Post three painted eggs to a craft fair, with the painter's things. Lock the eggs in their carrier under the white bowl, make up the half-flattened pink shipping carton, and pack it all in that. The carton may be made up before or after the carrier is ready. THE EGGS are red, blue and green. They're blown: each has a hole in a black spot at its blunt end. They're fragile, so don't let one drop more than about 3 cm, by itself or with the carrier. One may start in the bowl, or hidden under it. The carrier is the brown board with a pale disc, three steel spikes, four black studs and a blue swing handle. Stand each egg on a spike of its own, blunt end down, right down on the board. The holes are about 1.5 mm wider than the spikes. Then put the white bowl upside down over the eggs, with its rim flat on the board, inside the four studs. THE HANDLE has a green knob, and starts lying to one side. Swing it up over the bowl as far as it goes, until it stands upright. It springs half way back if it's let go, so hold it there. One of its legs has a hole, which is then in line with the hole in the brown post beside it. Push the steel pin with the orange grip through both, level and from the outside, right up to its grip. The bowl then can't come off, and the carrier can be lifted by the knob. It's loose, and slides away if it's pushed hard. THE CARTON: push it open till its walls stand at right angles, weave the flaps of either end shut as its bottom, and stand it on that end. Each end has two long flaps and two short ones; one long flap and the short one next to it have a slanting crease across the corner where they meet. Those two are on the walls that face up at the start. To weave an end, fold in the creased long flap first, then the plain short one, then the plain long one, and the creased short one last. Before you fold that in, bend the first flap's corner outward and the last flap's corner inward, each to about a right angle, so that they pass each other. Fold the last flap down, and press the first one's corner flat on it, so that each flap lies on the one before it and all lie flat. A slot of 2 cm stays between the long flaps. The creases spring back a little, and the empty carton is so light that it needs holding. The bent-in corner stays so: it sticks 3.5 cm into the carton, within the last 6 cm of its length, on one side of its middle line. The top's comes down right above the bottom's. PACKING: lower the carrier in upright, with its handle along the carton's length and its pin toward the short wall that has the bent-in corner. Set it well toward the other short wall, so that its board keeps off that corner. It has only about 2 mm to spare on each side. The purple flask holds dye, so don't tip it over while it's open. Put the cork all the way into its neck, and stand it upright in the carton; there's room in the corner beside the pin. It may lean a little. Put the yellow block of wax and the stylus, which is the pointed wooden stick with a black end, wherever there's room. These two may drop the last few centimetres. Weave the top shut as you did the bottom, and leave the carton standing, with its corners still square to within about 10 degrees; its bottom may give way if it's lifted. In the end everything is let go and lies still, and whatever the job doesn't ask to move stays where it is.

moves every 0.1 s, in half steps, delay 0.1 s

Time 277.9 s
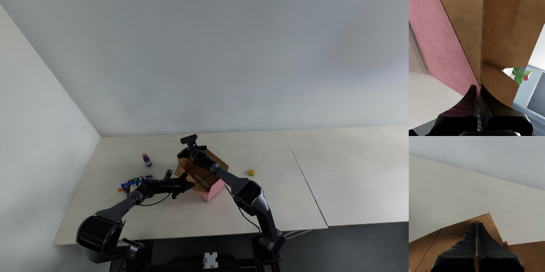C551 R482702392470566569592502538000 L492707335579551533539416538003

R483518504 L497512497
R484520502 L498512495
R485522505 L495514496
R483522504 L495514496
